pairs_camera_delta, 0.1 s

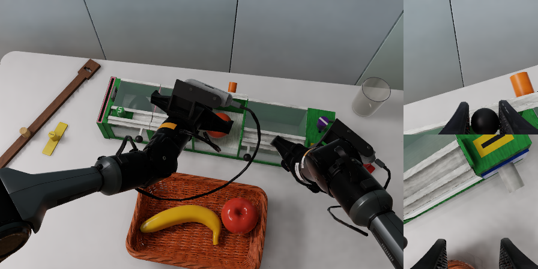R 197 66 816, 1 8 100, 77 64 -6, 37. L 6 -84 827, 36 -57 74, 91 38 -16, 18. Camera 939, 0 -41 -91

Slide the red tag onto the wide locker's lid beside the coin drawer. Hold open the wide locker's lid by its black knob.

R: position x=+38 y=+6 z=-2 rotation rx=+2.6 ry=+0.5 rz=-9.8 grip=-1 | L: position x=-5 y=+37 z=+9 rotation rx=-0.6 ry=+0.9 rz=-0.3 grip=-6
